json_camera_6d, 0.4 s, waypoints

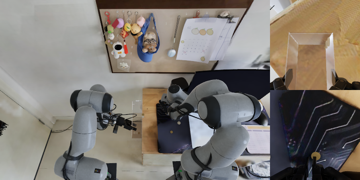R 308 165 1257, 19 49 85, -39 -75 53, 10. L 10 309 1281, 92 38 6, 0 -16 99, 81. Camera 1159, -3 -56 -83
{"right": {"position": [0.308, 0.165, 1.257], "rotation": [-0.900, 0.433, -0.053, -0.394, -0.754, 0.526], "gripper": 0.010}, "left": {"position": [0.010, 0.309, 1.281], "rotation": [-0.384, 0.911, 0.149, -0.002, -0.162, 0.987], "gripper": 0.081}}

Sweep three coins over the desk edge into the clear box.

{"right": {"position": [0.297, 0.171, 1.276], "rotation": [-0.907, 0.418, -0.050, -0.379, -0.759, 0.530], "gripper": 0.010}, "left": {"position": [0.010, 0.310, 1.282], "rotation": [-0.386, 0.910, 0.150, 0.001, -0.162, 0.987], "gripper": 0.042}}
